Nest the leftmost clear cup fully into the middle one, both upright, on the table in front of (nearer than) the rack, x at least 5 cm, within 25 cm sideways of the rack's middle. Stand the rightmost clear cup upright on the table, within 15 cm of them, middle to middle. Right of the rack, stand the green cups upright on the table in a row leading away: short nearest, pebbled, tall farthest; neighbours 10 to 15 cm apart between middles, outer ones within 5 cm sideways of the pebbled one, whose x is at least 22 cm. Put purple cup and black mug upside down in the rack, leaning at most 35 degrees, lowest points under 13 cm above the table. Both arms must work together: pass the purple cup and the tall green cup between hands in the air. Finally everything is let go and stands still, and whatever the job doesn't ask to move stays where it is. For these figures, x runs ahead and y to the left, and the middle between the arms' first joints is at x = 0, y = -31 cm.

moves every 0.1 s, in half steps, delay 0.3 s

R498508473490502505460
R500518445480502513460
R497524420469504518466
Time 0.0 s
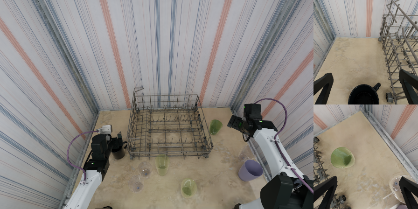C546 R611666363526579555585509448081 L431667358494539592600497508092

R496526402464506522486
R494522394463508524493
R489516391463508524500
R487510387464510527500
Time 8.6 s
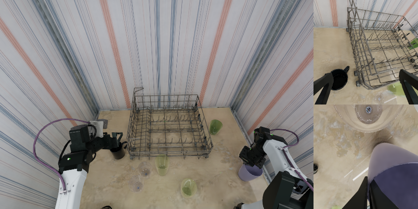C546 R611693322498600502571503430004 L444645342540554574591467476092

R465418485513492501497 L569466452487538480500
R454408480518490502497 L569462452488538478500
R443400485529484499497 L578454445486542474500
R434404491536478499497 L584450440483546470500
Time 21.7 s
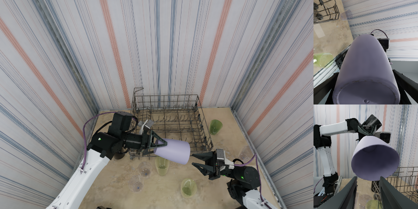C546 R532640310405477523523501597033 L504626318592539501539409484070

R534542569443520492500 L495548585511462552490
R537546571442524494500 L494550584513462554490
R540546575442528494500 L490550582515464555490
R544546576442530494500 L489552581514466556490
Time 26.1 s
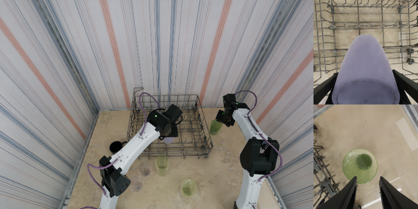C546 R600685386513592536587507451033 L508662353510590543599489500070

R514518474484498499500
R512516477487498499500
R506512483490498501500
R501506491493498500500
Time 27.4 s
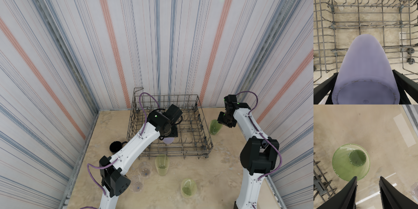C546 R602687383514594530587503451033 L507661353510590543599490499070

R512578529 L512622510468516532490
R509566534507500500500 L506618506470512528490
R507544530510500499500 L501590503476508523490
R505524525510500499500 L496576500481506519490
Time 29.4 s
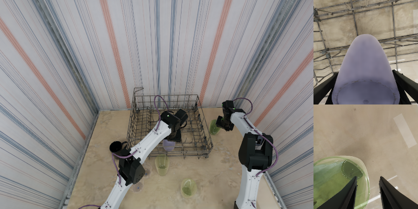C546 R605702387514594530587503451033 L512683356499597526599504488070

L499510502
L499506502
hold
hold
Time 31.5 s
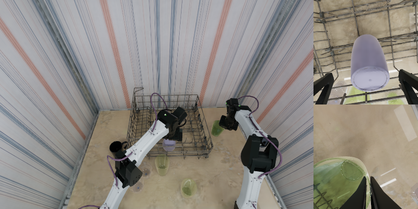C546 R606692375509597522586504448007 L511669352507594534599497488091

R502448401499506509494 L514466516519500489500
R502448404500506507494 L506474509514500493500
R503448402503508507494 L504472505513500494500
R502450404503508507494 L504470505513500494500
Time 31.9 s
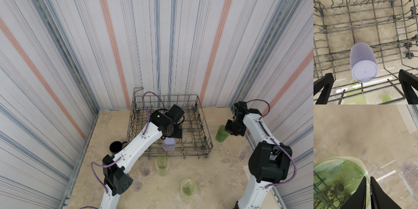C546 R607689363505598517584505446007 L512664354514590541599491487091

R502456404504508505494 L501470503512500496500
R502458404504510505494 L499472502509498497500
R504464405503510502494 L498482503507498497500
R506466406504512500494 L499496502
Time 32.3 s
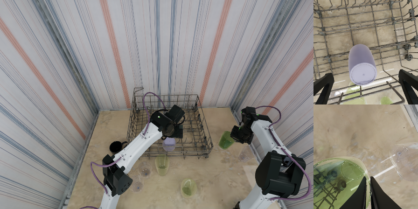C546 R609686349503599515581507441007 L513663354516589544598489486091

R508470406506514499494
R509472404507516497494 L500506500
R513476406507518493494
R516480408508520491494
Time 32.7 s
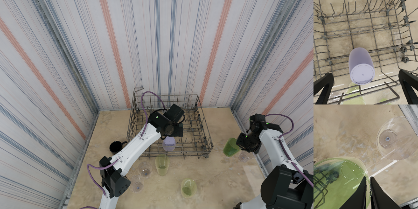C546 R611684335503599515576508436007 L513660355517587547598489486091

R519486410509522487494
R526488412508526484494
R530492417511528479494
R536496418511530476494
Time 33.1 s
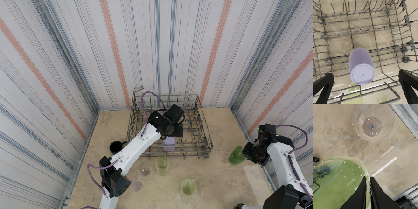C546 R613684319506598517568508427007 L513660355516587547598489486091

R535508423510532473494
R540514433512534470494
R535528456513528473494
R532534476512522477494
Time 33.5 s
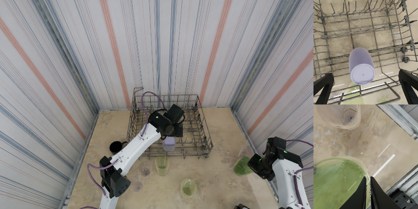C546 R616687305514598516558505419007 L513660355516587547598489487091

R529522495513514480494
R529516507514512483494
R528510511515510481494
R524508511514508483494
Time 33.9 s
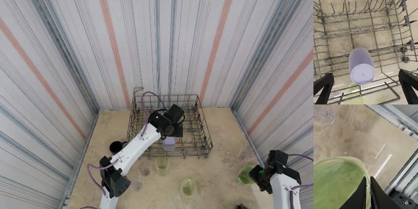C546 R617695299519597514553502415007 L513660355516587547598489487091

R522506510512508484494
R522500510512508484494
R522498510512508484494
R521496509511508486494
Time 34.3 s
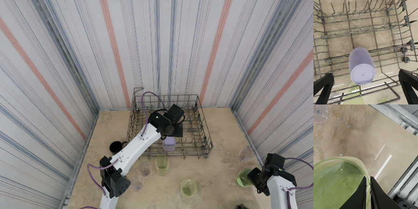C546 R618700299520597515552502415007 L513660355516587547598489487091

R521496509511508486494
R519500507509508487494
R518500505508508488494
R516500501506508490494
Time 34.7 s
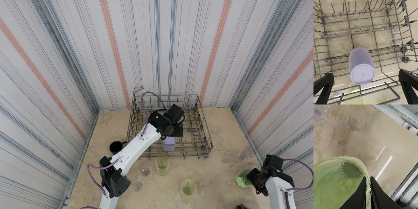C546 R618702300522596517552503415007 L513660355516587547598489487091

R513500499505508492494
R511500498504508491494
R511500498503508492494
R510500495503508492494
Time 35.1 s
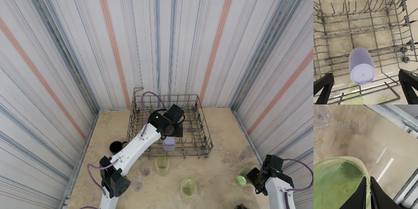C546 R619702301523595519552504415007 L513660355516587547598489487091

R509500497503506492494
R509500497503506492494
R509498497503506492494
R511500498502506494494
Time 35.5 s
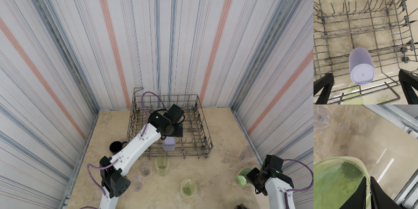C546 R619702301524595519552504414007 L513660355516587547598489487091

R511500498502506494494
R511498498502506494532 L472488499499494502460
R511498498502506494532 L445474500499488502460
R511498498502506494522 L446474499500490500467
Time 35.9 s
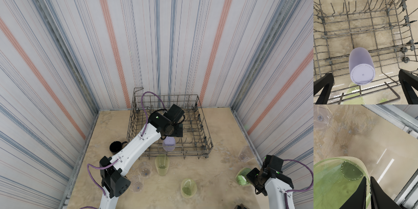C546 R619702301524595519551504414011 L513660354516587547598489487081

R510494499502504494500 L427460499501484498487
R507492500503504495500 L408448498504480498493
R504494500 L419456496503484499500
R493466496 L414462493500482500500
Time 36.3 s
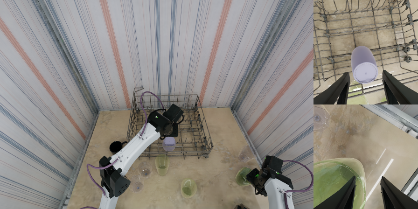C546 R620703300526595518550503413037 L508659355515587547599489490040

R483440489 L410468492499480502500
R483444489 L423480491499482502500
R478432500494486501500 L416476491499480502500
R471432508487474506500 L412472489500478500500
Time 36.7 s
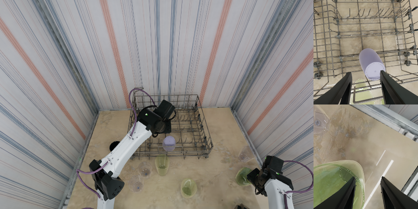C546 R621700300529594520548504412037 L500653355513586549599487497039

R473444509487474506500 L423478491500480500500
R475460520484464506500 L412480489498476499500
R476480527479454508500 L408480488499472497500
R475484543476444508500 L394484487496466495500
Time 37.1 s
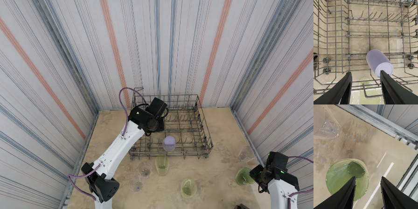C546 R620688303530592524552505415037 L490650355510586550599486505039

R477484554479438508500 L390484486497462493500
R477486559482436510500 L392490483495462492500
R477490561482436510500 L398496482492462490500
R475494565483434508500 L400504481491460487500
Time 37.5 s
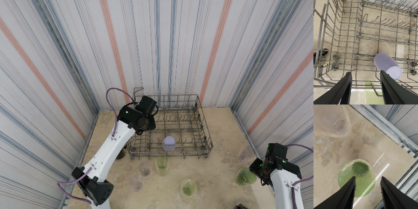C546 R620686309525595520567498426037 L478647356505586551597483520039

R472496565485432509500 L403510481490458486500
R471496567486432507500 L406518476489458484500
R473498568486432507500 L409518475489456484500
R472500570486432507500 L413524473489456484500
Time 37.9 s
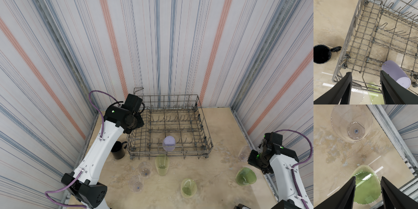C546 R620686320519596519584494446037 L463647356497587549590480540039

R472502570487432509500 L416526475489458484500
R472502570488432507500 L420536473486462484500
R470504569488432507500 L425540473487464487500
R468504546491446506500 L432548473484470492500
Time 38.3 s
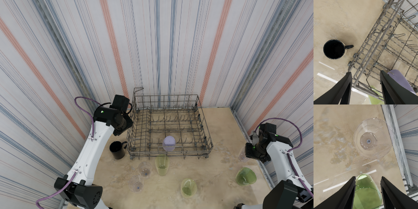C546 R620686332515597518595491471037 L449651355492590543577478560039

R469502523492462509500 L439552473483476494500
R470500502492476509500 L445558474481482497500
R473498502494482510500 L448568474477486499500
R471500501494484510500 L456576476475494503500
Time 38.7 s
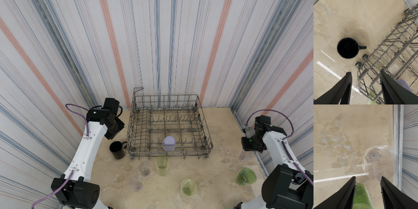C546 R620686340512597519599489492037 L437658352489593534565481574039

R471502501494486510500 L458584480473500504500
R475502498495488508500 L463588483471506508500
R482504498496492507500 L468582487473510509500
R492502497 L473570487477512509500
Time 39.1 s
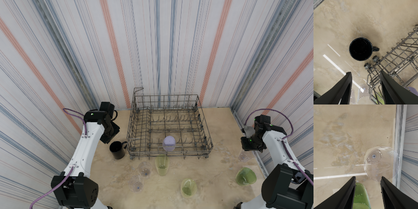C546 R619686341510598518599490497037 L431667348486596522560490579039

L474548488483510508500
L473542487485510509500
L472540489486508510500
L471544486484508511500
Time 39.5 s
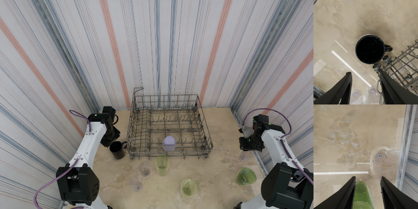C546 R617686340507598517600493501037 L429676347485598512564500577039

L474544486484508511500
L474540486485508512500
L475538484486508510500
L475536484486508510500
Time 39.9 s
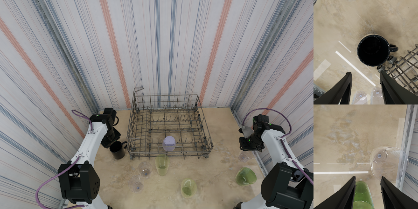C546 R617686340507598517600493501037 L428680347483598509567505574039

L476536485485508509500
L478530486487504509500
L481526485488504507500
L481522485491502506500
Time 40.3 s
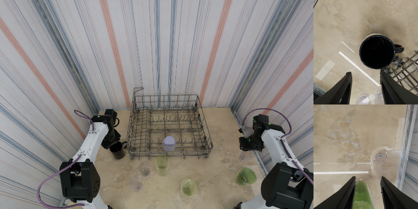C546 R617686340507598517600493501037 L427683346482598506569508572039

L481520485491502506500
L481520485491502506500
L481520485491502506500
L484516488492500505500
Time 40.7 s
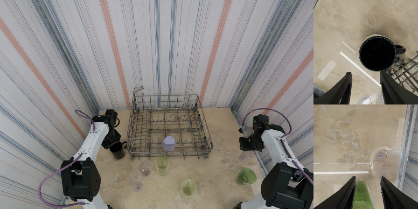C546 R617686340507598517600493501037 L427683347481598507570509571039

L488510492495500504500
L492504497
L497502498
hold
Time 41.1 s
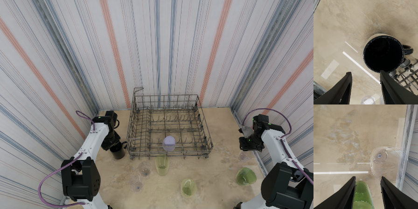C546 R617686340507598517600493501037 L425685345479598503570512570039

hold
hold
hold
R512522496
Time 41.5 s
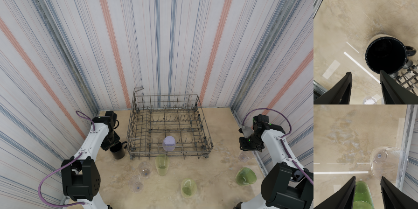C546 R617686340507598517600493501037 L425686345478598503570513570039

R524542492
R522542488
R521552492
R517552504
R514558504
R511546502
R511538502
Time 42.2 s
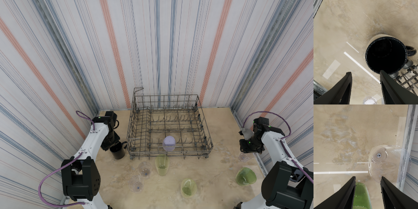C546 R618693339507599516600493501037 L425686345478598503570513570039

R511532502
R509536501
R508536498
R508534498
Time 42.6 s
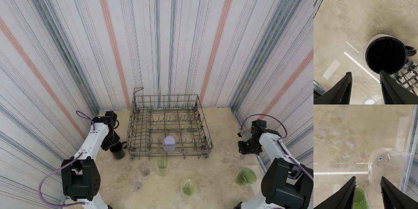C546 R619697340507598516600493502037 L425686345478598503570513570039

R508534495
R508532495
R506528494
R506522494
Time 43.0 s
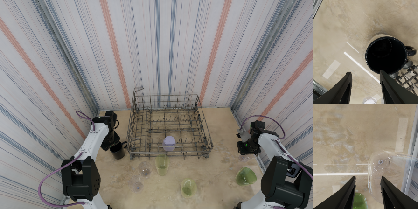C546 R619700341507598517600493502037 L425686345478598503570513570039

R507518493
R505518492
R505518489
R505518489
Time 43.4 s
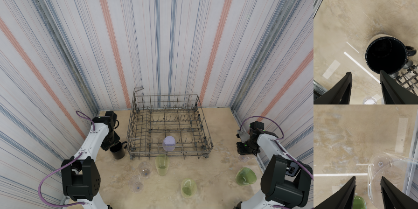C546 R620701342507598517600492502037 L425686345478598503570513570039

R504514491
R502508497
hold
hold
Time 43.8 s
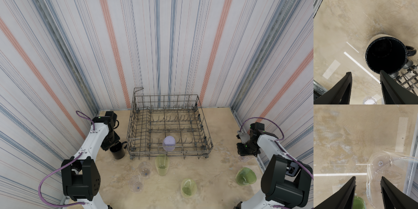C546 R620703340507598516600493501037 L425686345478598503570513570039

hold
hold
hold
R498500499500500500463 L497524501
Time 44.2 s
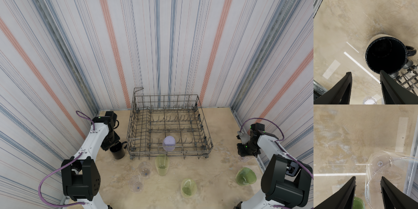C546 R620704341507598516600493502037 L425686345478598503570513570039

R498500499500500500463 L494548501
R498500499500502500485 L491564503
R500498500500502500494 L489566514
R500498500500502500494 L488562523508500498500
R500498500500502500494 L486560526510502499500
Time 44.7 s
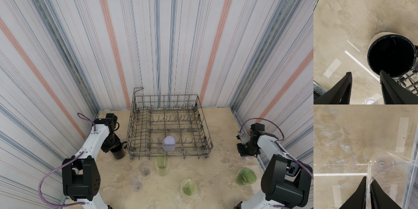C546 R620704341506598516600493502007 L424692342478598499570516570039

L491538525510504499500
L496516521510504499500
R500470500 L501500517507506500500
R500440500 L502496515506504499500
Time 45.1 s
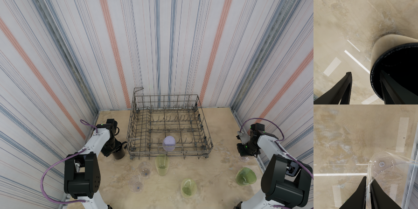C546 R620704341506598516600493502007 L422703343478598499568516571039

R484416495498494496494 L502496511504504500500
R467402488496486495494 L501496510
R459408476493484493494 L502496508
R441412467492476490494 L501496506
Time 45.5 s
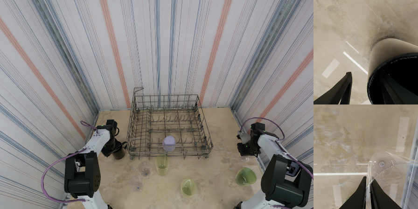C546 R620699341506598516600493502007 L422703344478598501569514571039

R433416460490470489494 L502496504
R448432462490474489494 L502496504
R448432462491472487494 L502496501
R446434458493468486494
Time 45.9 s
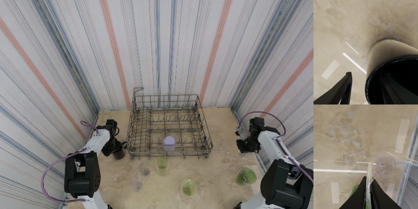C546 R611690339505599513599493513007 L422703345478598502569514571039

R457442463494474487494 L502496501
R450438459496470488494
R449440453495470490494
R437438446493464488494
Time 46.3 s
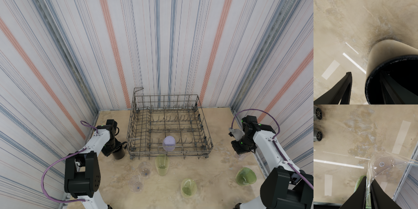C546 R603685335506599510596491525007 L422703345478598502569514571039

R432438440492462490494
R437440436492462490494
R439444432491464492494
R440446431493462493494
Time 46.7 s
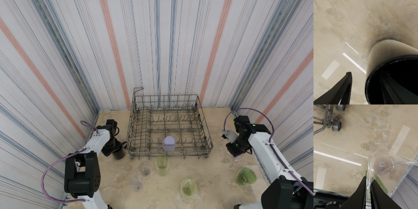C546 R593681330507599508591490540007 L422703345478598502569514571039

R440448431492462495494
R441450433493460496494
R439452435496458500494
R437454438497454501494
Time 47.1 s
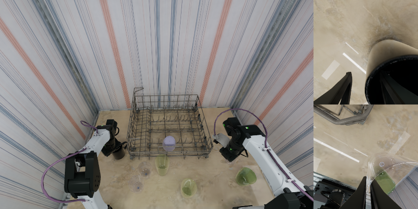C546 R580676321506600505580492559007 L422703345478598502569514571039

R435454442501452503494
R457460456501464503494
R459464460501466506494
R464466463501468506494
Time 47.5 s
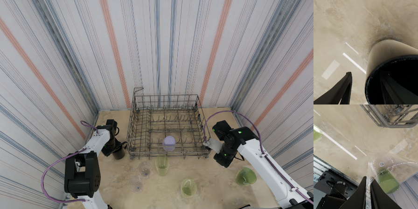C546 R570672316506600505567493574007 L422703345478598502569514571039

R457464463503466507494
R470466469503474507494
R478468472504478505494
R482470472502480504494
